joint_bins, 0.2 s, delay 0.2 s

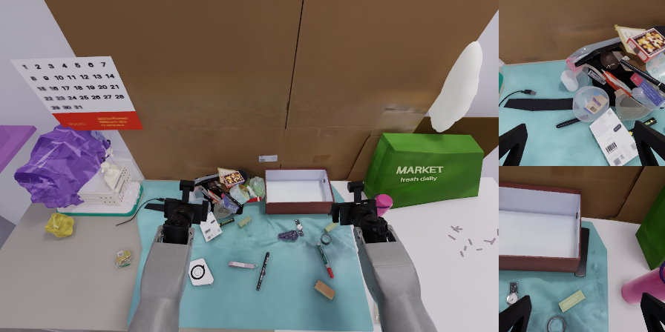R joints 6 -8 1 96 0 -41 -1, 592 -273 235, 76 -7 -64, 2 -99 13, 90. L joints -6 7 -1 -98 -1 39 -1, 594 272 244, 79 8 -61, -2 -99 -15, 89. Torso joints -65. Base. Camera 158 60 978, 63 1 -77, 1 -100 -1

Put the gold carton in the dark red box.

128 128 128 128 128 128 128 253 128 128 128 128 128 128 128 255 128 136 128 128
